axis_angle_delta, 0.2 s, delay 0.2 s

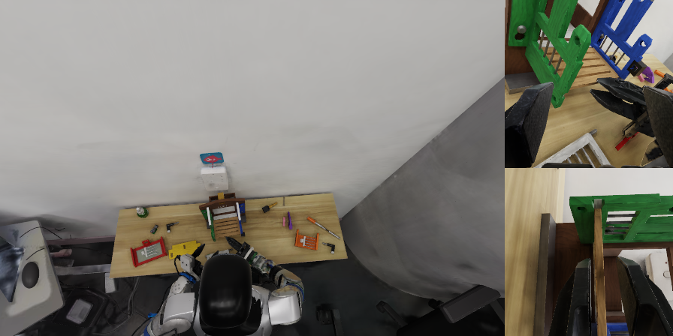R 242 34 74, 59 80 0, 1 -1 100, 16. L 190 101 133, 82 -53 -21, -44 -82 37, 63. Camera 30 -40 1205, 43 -2 -90, -1 -100 2

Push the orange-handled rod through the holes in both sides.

right position: 0.8 -1.4 0.1; rotation: -0.22 -0.14 -0.97 2.8; gripper: 4.0
left rotation: 0.64 -0.17 0.75 0.1; gripper: 6.5
